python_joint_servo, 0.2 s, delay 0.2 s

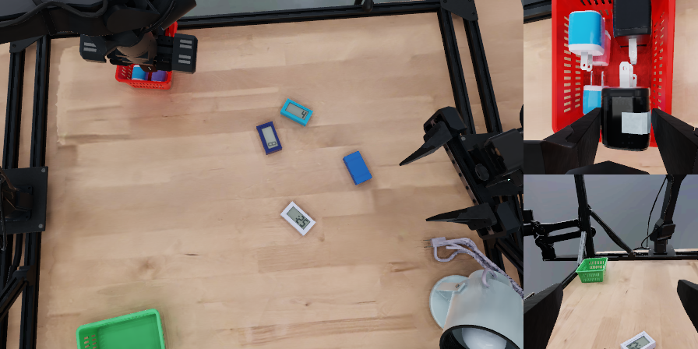R joints 16 1 2 1 -1 3, -58 -226 220, -25 97 2, 96 25 -8, 80. L joints 34 107 80 -58 -18 -47, 244 187 95, 30 11 -95, -13 -98 -15, 34. Camera -129 1 722, 21 -2 -98, -8 -100 0
right.servo_j([0.279, 0.011, 0.031, 0.014, -0.009, 0.057])
right.gripper.move(0.080)
left.servo_j([0.598, 1.870, 1.402, -1.012, -0.318, -0.818])
left.gripper.move(0.034)

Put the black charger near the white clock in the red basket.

left.servo_j([0.601, 1.888, 1.336, -0.928, -0.317, -0.809])
left.gripper.move(0.000)
